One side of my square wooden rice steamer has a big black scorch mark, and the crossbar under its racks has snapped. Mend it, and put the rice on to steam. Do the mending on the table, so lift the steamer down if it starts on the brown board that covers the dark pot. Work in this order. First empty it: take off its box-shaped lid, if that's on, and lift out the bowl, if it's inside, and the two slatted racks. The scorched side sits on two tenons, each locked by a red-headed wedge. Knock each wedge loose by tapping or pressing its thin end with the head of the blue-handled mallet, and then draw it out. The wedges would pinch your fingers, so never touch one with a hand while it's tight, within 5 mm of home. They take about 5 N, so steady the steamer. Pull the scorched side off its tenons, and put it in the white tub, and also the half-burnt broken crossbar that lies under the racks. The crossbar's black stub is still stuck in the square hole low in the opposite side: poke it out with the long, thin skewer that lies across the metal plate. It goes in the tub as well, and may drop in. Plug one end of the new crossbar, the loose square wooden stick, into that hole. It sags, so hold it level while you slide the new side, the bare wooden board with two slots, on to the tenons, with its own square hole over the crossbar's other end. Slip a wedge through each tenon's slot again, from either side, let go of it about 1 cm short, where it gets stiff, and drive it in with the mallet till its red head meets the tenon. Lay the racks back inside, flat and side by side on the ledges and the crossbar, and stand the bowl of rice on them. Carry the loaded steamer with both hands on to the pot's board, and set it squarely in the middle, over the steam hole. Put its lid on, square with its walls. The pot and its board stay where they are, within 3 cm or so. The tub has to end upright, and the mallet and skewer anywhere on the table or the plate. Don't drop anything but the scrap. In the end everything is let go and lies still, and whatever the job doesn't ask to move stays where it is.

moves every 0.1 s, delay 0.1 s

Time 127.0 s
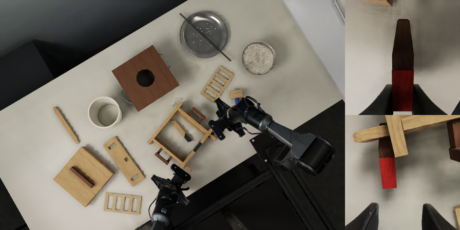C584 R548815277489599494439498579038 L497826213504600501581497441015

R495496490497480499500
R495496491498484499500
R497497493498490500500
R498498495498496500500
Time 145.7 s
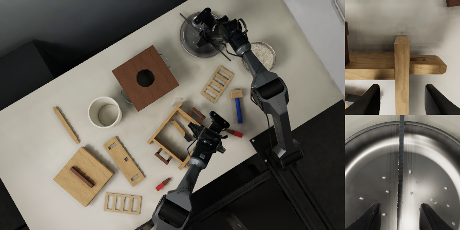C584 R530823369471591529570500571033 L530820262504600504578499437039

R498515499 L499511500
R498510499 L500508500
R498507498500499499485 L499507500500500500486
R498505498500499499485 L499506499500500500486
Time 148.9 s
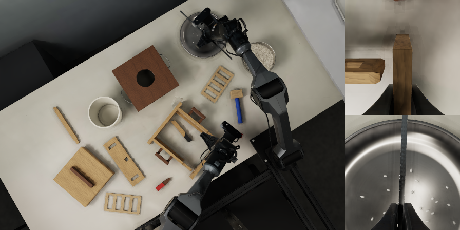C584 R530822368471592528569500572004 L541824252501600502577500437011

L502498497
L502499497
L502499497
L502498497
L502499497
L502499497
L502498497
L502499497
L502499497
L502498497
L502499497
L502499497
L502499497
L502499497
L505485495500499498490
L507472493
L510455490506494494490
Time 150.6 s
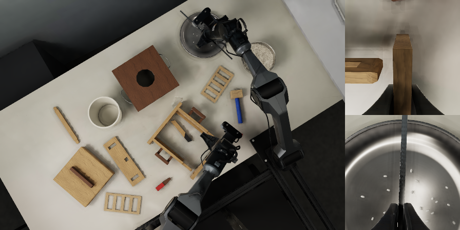C584 R530822368471592528569500572004 L542823252502600502578500437012

L512441489511490491490
L497438497515486490490
L480441506516484491490
L462449518517484494490
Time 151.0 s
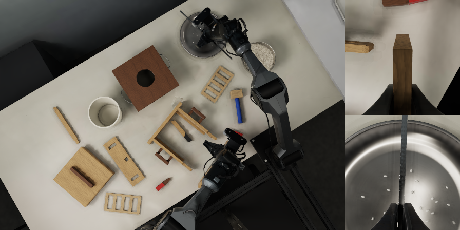C584 R530822368471592528569500572004 L545806247510599512584498446012

L450454526517484497490
L450463527515486499490
L454469525514488499490
L458473523513490499490
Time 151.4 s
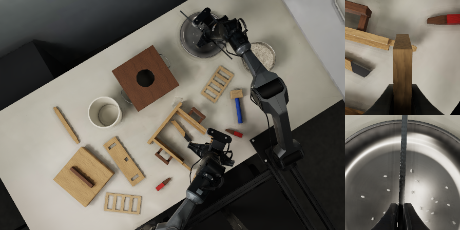C584 R530822368471592528569500572004 L531793253510595529592502461012

L471480517509494499490
L471479518510493499490
L468477519511492499490
L463474522513491499490
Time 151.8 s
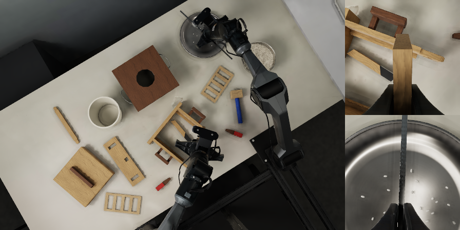C584 R530822368471592528569500572004 L521787257509592538595504470011

L471479518511493499490
L471479519512493499490
L467477520514492498490
L466476521515491498490
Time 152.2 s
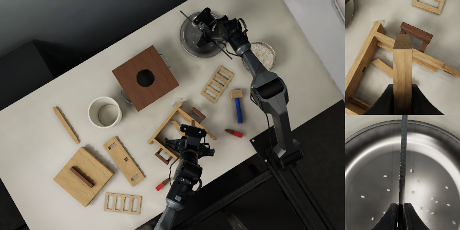C584 R530822368471592528569500572004 L512782262506588548598505478011

L462474523516490498490
L461474524517489499490
L465476521516490499490
L463477520516490499490
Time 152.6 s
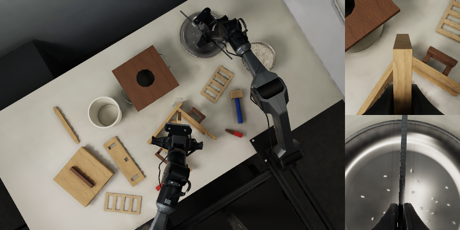C584 R530822368471592528569500572004 L501777268502580560599504490011

L460477519517490499490
L461477518516491500490
L460476517516491500490
L459475515517491500490
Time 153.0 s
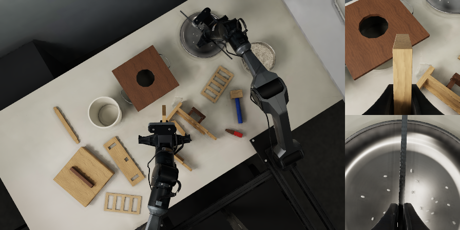C584 R530822368471592528569500572004 L490773273496571571600503502011

L458474514517491500490
L457473514517491500490
L457472513517492500490
L456471512517492500490
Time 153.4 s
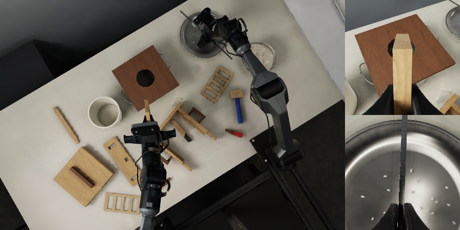C584 R530822368471592528569500572004 L477769277489560579599501514011

L469476509513495500490
L470475508513495500490
L466473509514495500490
L461471510516494499490
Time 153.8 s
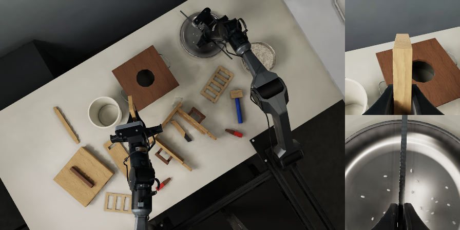C584 R530822368471592528569500572004 L466764280483550585598497521012

L469476508513495500490
L469479508513496499490
L465481509513496499490
L458480511515495499490
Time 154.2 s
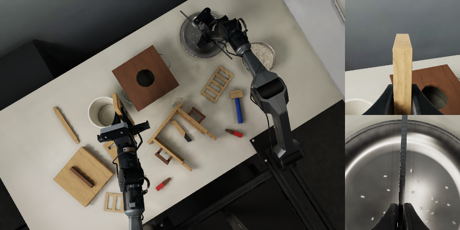C584 R530822368471592528569500572004 L455758282478539589596491527012

L469484508511496499490
L468488507511497499490
L463490507512497499490
L459491507513497498490
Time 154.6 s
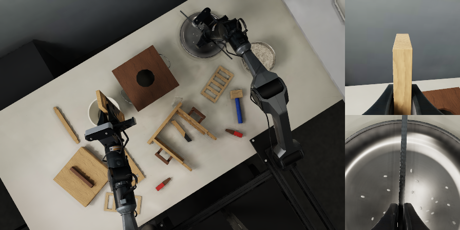C584 R530822368471592528569500572004 L444756285474530592594485532012

L468492505510498499490
L475495503508499500490
L478497502508500500490
L479499502507500499490
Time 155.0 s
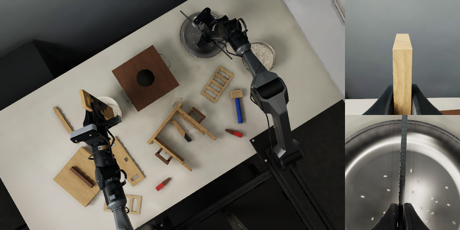C584 R530822368471592528569500572004 L433756286471522593592479534012

L480499501506500499490
L484498500505500500490
L488497500505500501490
L489497501504500501490
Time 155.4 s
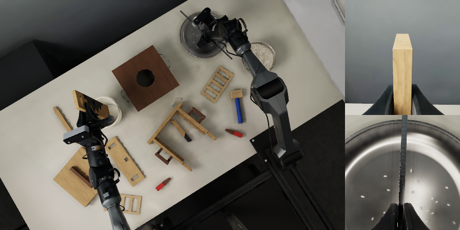C584 R530822368471592528569500572004 L428758286470519594591475534012

L489496501504500501490
L488496500504500500490
L488496500505500500490
L492495500504500501490
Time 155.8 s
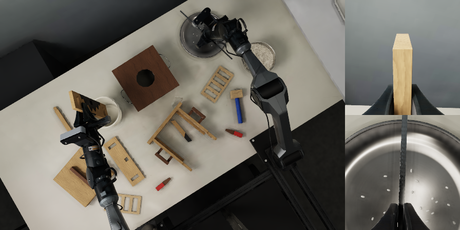C584 R530822368471592528569500572004 L425759286470517594590473534012

L495494501503501502490
L496493501
L497493501
L497493500
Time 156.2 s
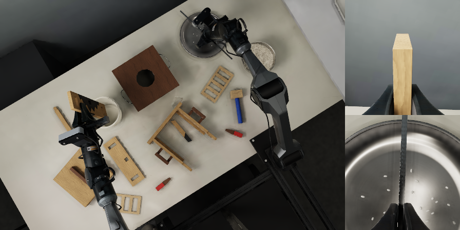C584 R530822368471592528569500572004 L424760286470516594590472533012

L497493500
L497493500
L497493500
L497493501
L498494501
L499495501
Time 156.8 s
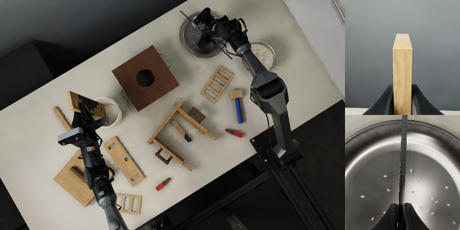C584 R530822368471592528569500572004 L424760286470515594590472533012

L498494501
L499494501
L498494501
L499494501
L499494501
L498494501
L498494501
L499494501
L497504500502500500490
L495514500502500498490
L494526498503499497490
L494532497504499497490
L495535496506498497490
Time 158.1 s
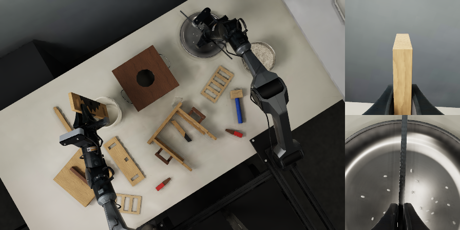C584 R530822368471592528569500572004 L424766285471516594589469532012

L496536496507498498490
L497522497506498499490
L497521497506498499490
L497521497507498499490
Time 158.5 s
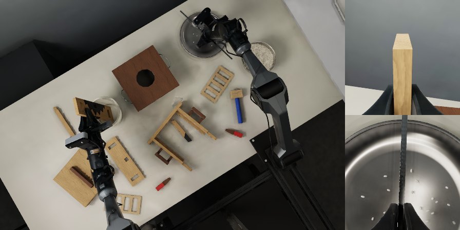C584 R530822368471592528569500572004 L424780284471514595587464532011

L497518498506498500490
L497518497505498500490
L497514498505498500490
L497512498505499500490
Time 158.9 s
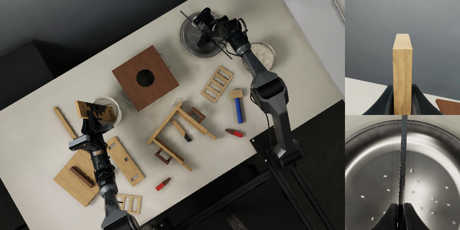C584 R530822368471592528569500572004 L423788283469511595586460532012

L498510498504499501490
L498505499503499501490
L497503499503499501490
L497502499503499501490
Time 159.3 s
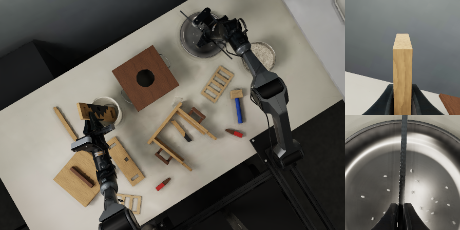C584 R530822368471592528569500572004 L424792282469509595585459532012

L497504499503499501490
L497505498503499501490
L497505498503499501490
L497502498502499501490
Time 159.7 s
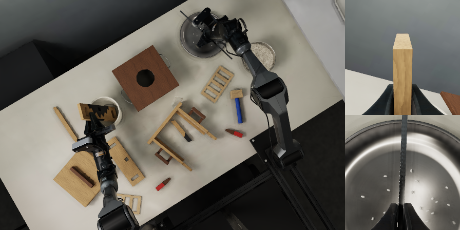C584 R530822368471592528569500572004 L424795282469507595585457531012

L496500499
L496500499
L497500499
L497500499
L497500499
L497500499
L497500499
L496500499
L496500499
L498500499
